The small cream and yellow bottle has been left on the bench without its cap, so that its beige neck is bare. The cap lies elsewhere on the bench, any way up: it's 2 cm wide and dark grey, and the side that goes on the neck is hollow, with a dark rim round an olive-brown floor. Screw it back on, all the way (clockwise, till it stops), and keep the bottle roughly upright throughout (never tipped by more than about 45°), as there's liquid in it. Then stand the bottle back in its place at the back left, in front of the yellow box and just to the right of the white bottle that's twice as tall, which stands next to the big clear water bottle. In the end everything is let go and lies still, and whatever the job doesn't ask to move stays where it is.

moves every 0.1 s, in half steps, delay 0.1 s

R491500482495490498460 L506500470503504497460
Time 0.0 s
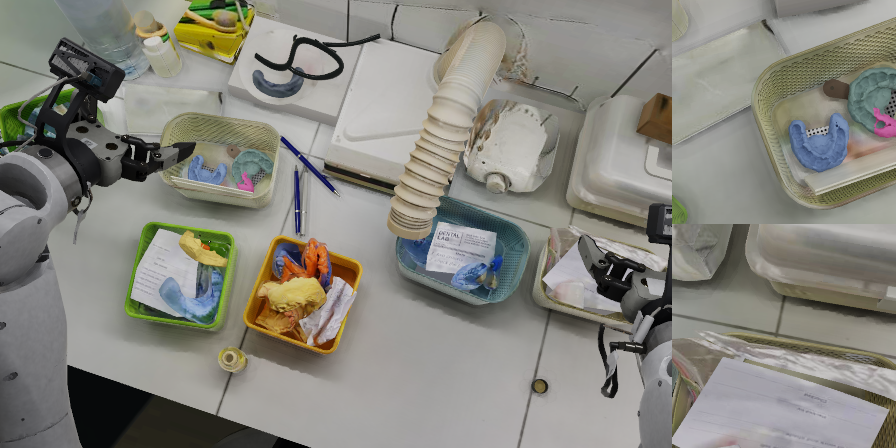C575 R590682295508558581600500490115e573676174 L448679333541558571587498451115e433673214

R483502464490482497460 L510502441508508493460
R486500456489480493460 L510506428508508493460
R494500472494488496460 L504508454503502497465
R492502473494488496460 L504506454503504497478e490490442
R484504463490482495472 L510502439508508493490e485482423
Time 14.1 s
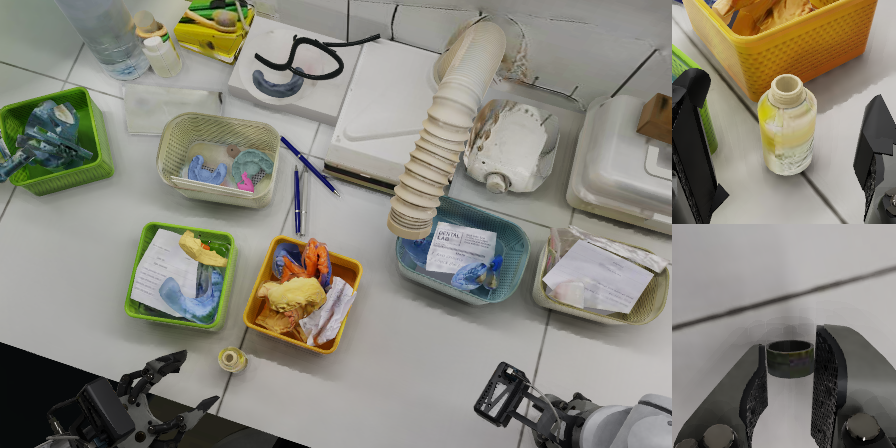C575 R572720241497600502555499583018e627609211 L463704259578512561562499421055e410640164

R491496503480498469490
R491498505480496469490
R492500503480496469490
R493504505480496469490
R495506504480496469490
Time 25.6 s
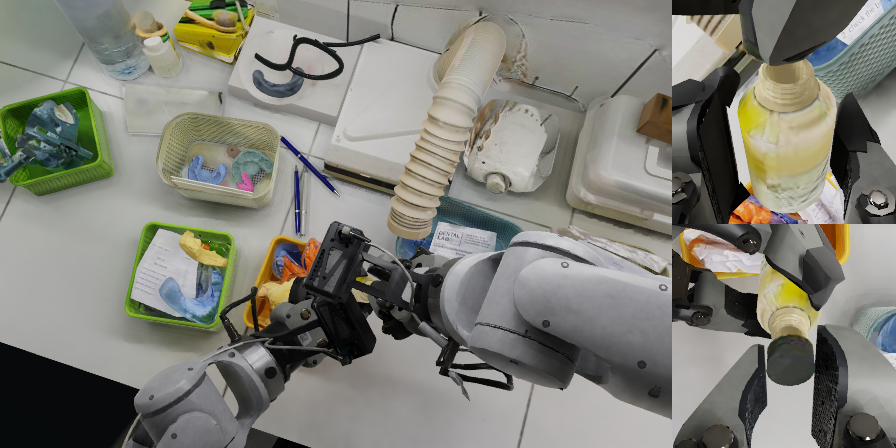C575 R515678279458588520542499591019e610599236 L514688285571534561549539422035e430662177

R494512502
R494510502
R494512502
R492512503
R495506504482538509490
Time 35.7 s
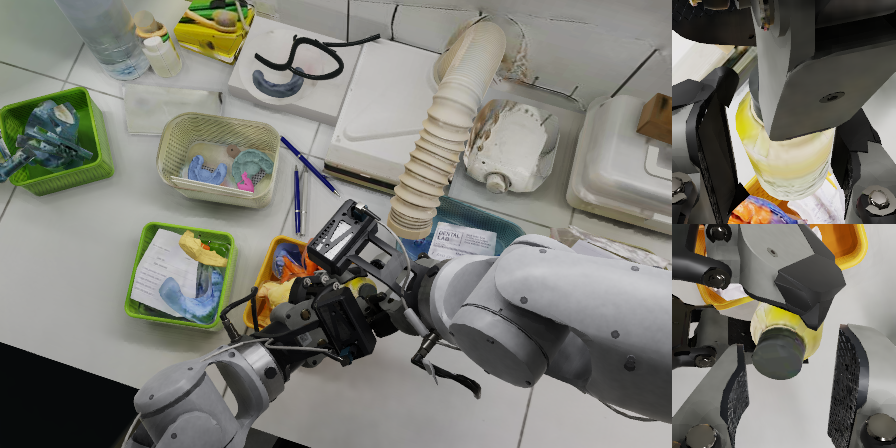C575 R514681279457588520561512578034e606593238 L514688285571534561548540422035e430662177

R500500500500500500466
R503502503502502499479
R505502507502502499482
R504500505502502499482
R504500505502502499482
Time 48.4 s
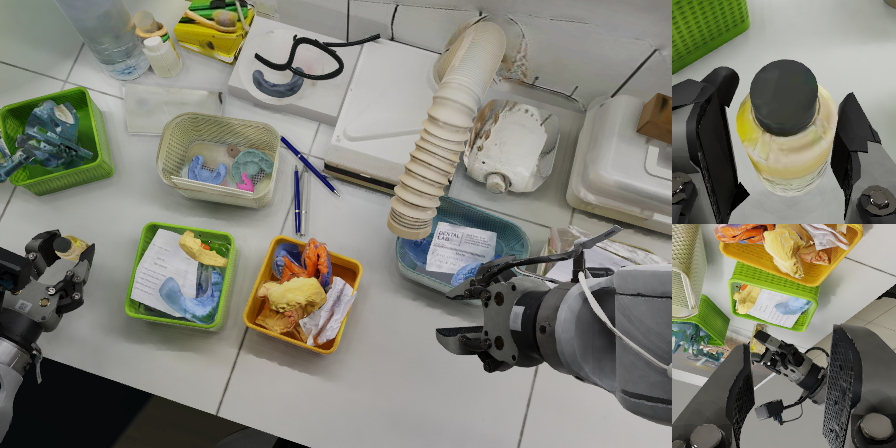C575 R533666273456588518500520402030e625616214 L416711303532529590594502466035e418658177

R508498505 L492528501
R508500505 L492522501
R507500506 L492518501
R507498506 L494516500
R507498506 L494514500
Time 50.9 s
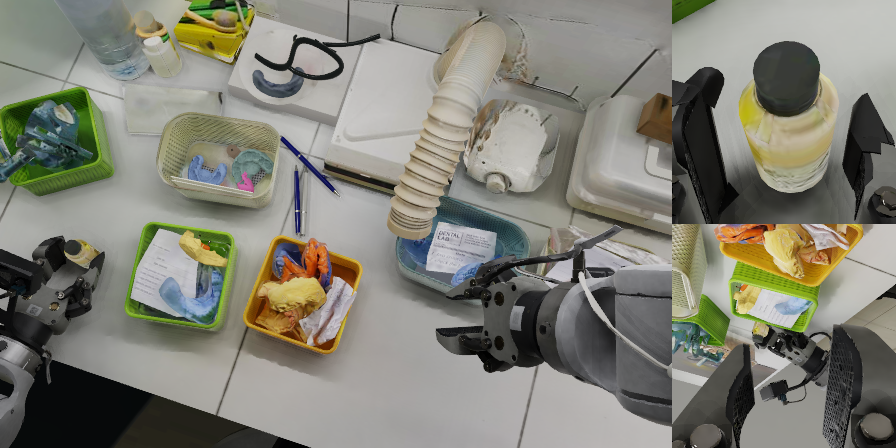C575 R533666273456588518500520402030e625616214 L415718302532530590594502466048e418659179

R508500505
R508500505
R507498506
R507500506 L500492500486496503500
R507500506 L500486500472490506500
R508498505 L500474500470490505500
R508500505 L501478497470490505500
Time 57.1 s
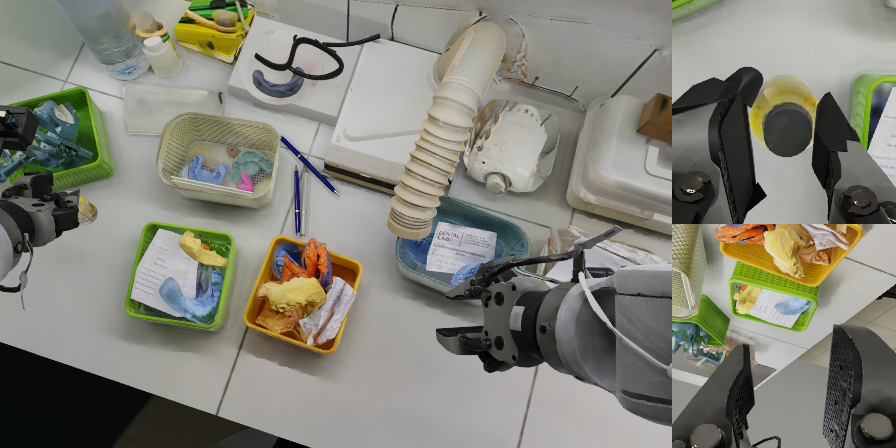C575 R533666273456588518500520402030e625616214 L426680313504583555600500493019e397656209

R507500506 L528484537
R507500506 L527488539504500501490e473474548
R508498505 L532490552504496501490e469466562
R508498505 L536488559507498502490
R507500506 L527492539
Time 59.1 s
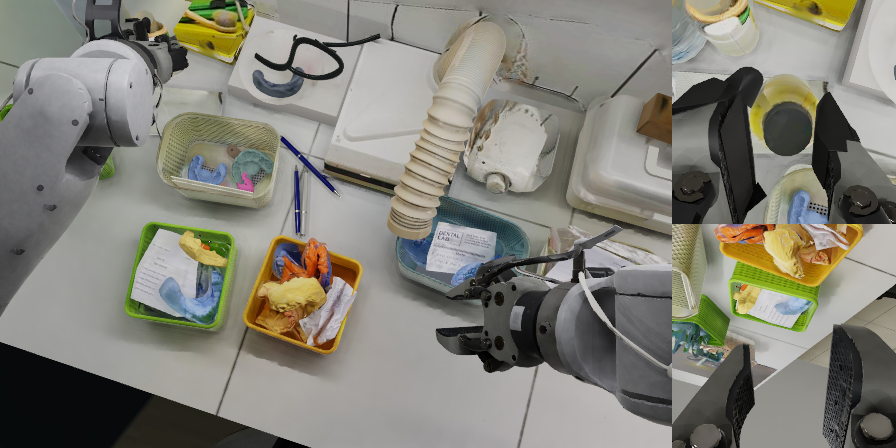C575 R533666273456588518500520402030e625616214 L449677359500572569600500501019e406649252

R507498506 L509504518502498499490
R508500505 L506500517
R507500506 L507502514502500499490
R507498506 L505500515
R507498506 L507502514502500499490
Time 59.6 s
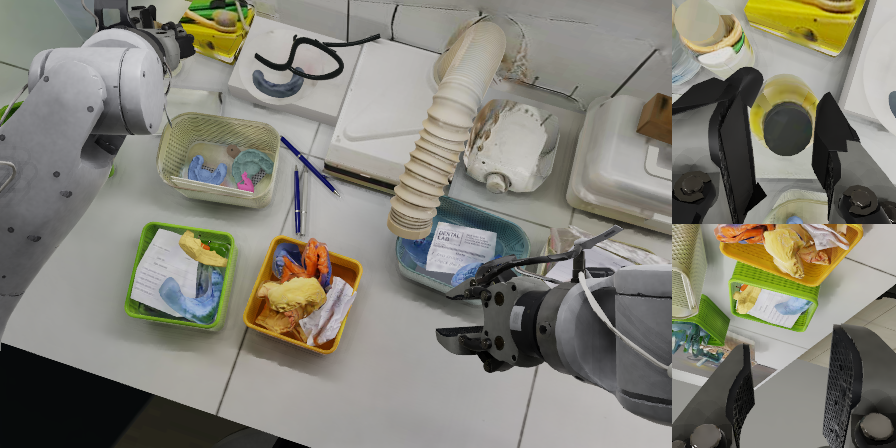C575 R533666273456588518500520402030e625616214 L451678363499571570600500502019e409650254

R507500506 L507502512
R508500505 L504502505
R508498505
R507500506
R507500506
R507498506
R508498505
R508500505
R507500506
R507498506
R507498506
R508500505
R508500505
R507498506
R507500506 L497526516494498500490
R507500506 L497552533485496499490
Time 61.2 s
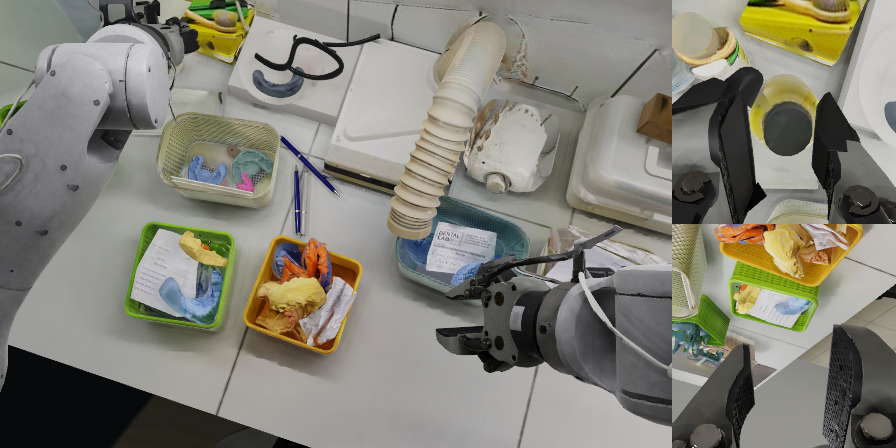C575 R533666273456588518500520402030e625616214 L451680366499572570600500502019e412650256

R508498505 L498548529485496499490
R508500505 L499546526485496499490
R507500506 L499558526483496500490
R507498506 L499550520485496499490
R507498506 L499548515487496498490
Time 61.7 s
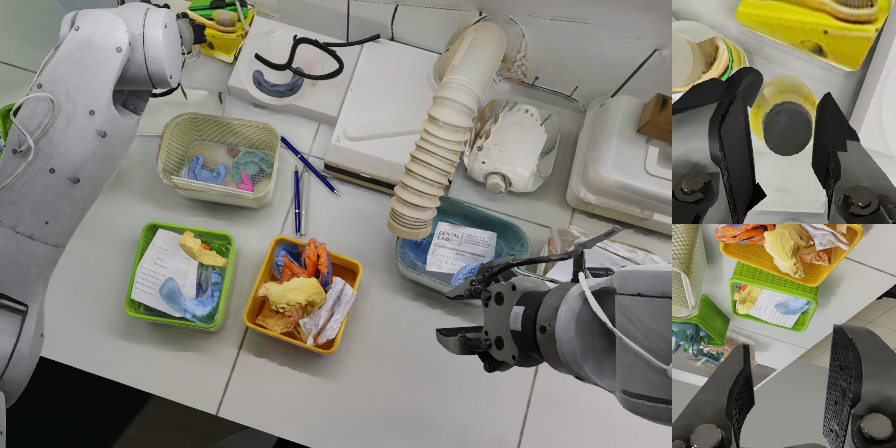C575 R533666273456588518500520402030e625616214 L450694372497581558600500505019e420648263

R507500506 L498548513487496498490
R508500505 L501548508485498499490
R507498506 L501532508489498500490
R507500506 L500526506
R508500505 L501524502
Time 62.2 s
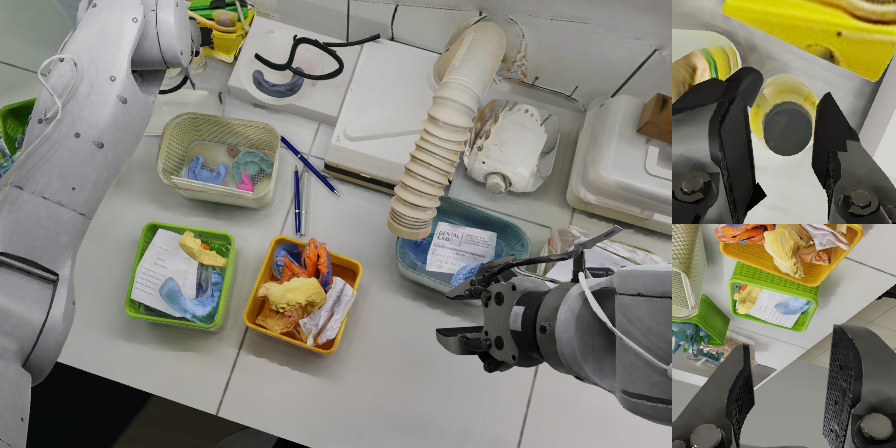C575 R533666273456588518500520402030e625616214 L450704375496586550600500508019e427646268

R507498506 L500522500
R507498506 L500520500
R507500506 L499518498
R508500505 L501510497
R507498506 L501512497
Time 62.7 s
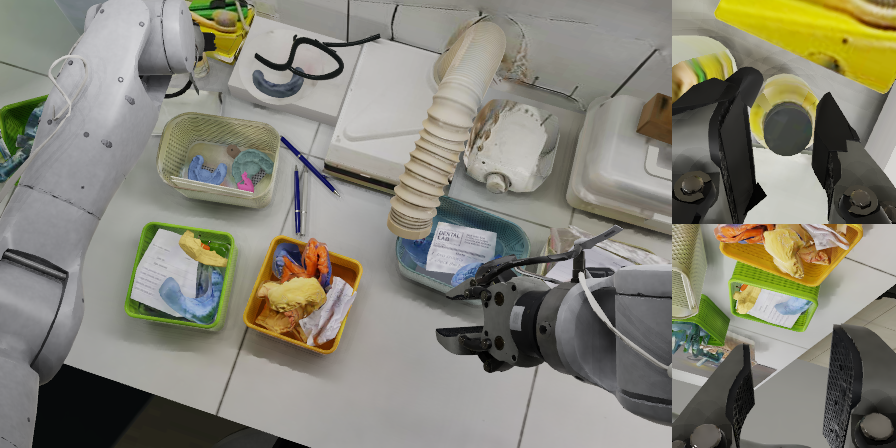C575 R533666273456588518500520402030e625616214 L450708375496586550600500508019e429647268

R507498506 L499514498
R508500505 L499518498
R508500505 L499512498500500500514
R507498506 L501506497500500500509
R507500506 L502502499500500500507
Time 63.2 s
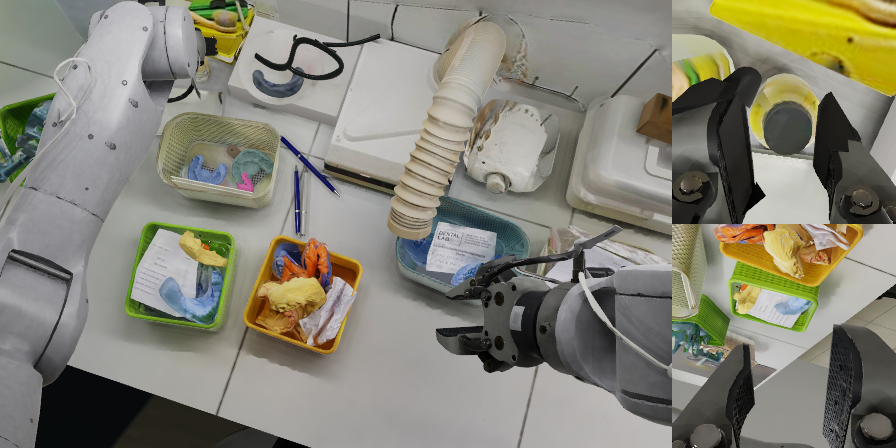C575 R533666273456588518500520402030e625616214 L450710375496586550600500508028e429647268

R507500506 L500500500
R507498506
R508500505
R508500505
R507498506
R507498506
R507500506
R507500506
R507498506
R508500505
R508500505
R507498506
R507498506
R507500506
R507500506
R507498506
R508498505 L502482489
R508500505 L503466480
R507500506 L506446470515502501500
R507498506 L507434461529500502500
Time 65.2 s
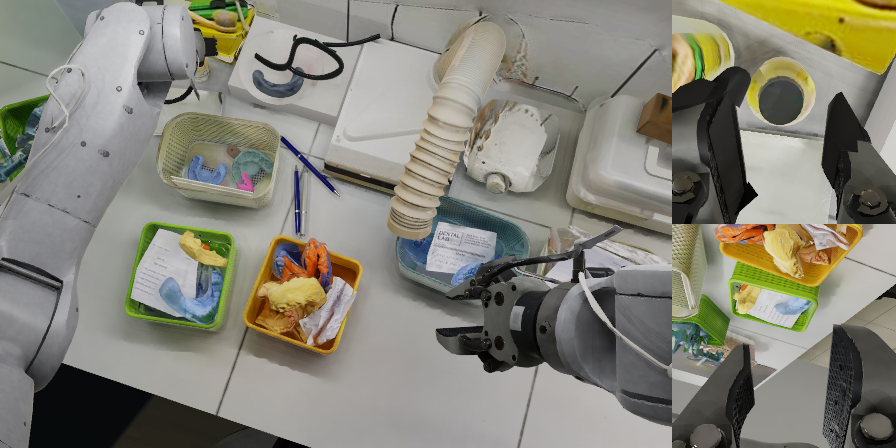C575 R533666273456588518500520402030e625616214 L451701370496582556600500508028e423650262

R507498506 L510436452530502502500
R507500506 L514436452530502502500
R508500505 L515436454530502502500
R508498505 L519438453530502502500
R507500506 L511466471518500502500e491520463
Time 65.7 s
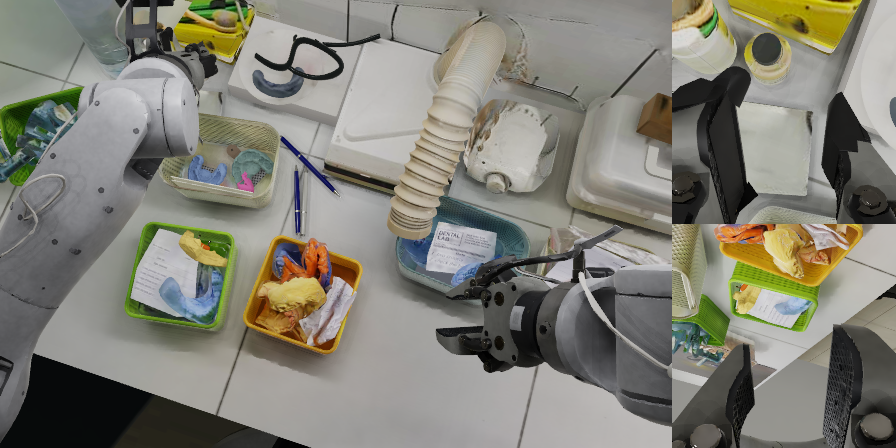C575 R533666273456588518500520402030e625616214 L454686360495565576600499508028e413655251

R507500506 L504494488e505514485
R507498506
R508500505
R508500505
R507498506
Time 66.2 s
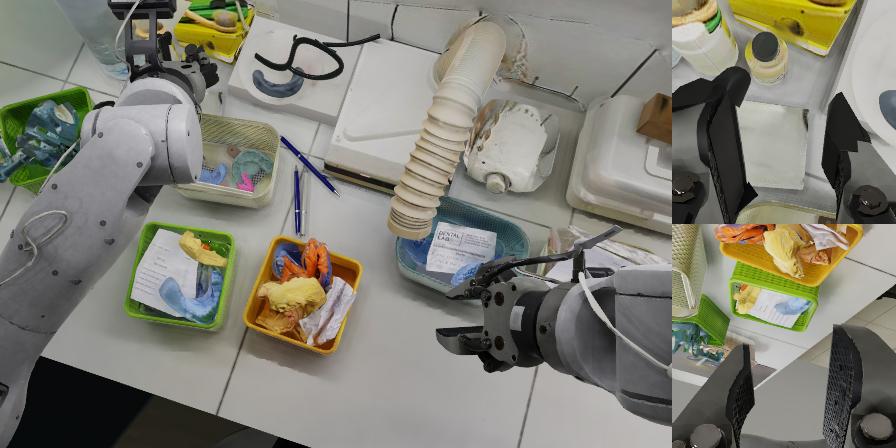C575 R533666273456588518500520402030e625616214 L455685359495564577600499507028e412657247

R507498506
R507500506
R507500506
R507498506
R508498505
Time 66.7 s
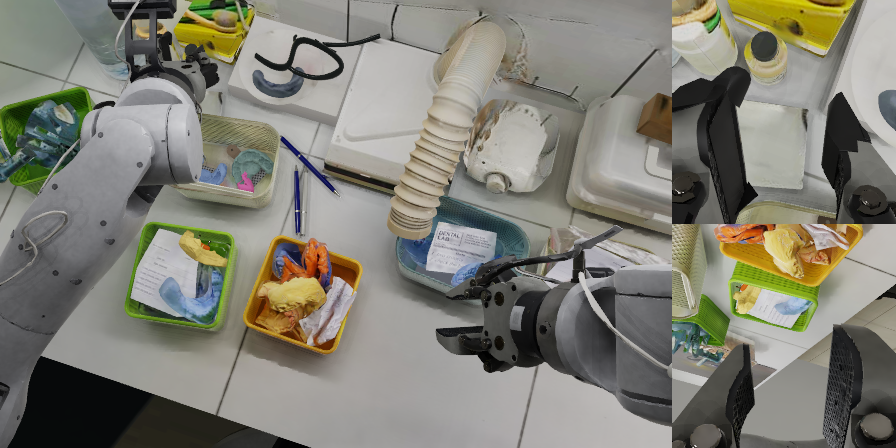C575 R533666273456588518500520402030e625616214 L455685359495564577600499507028e412657247

R508500505
R507500506
R507498506
R507500506
R507500506
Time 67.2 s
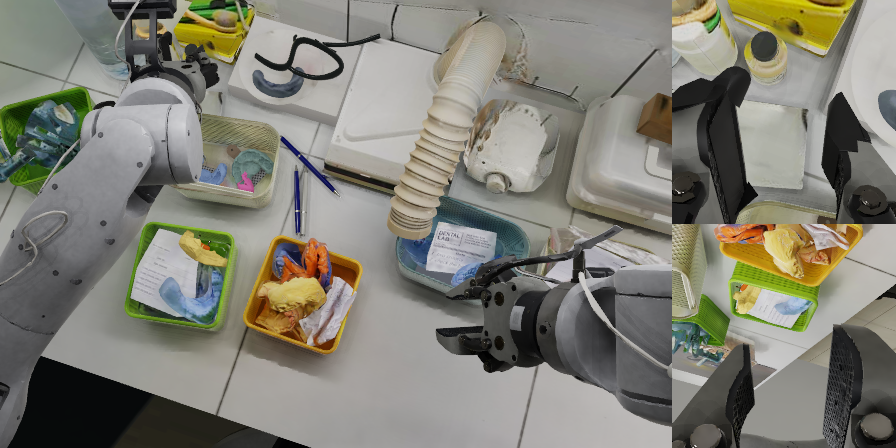C575 R533666273456588518500520402030e625616214 L455685359495564577600499507028e412657247

R508498505
R508498505
R507500506
R507500506
R507498506
R507500506
R507500506
done
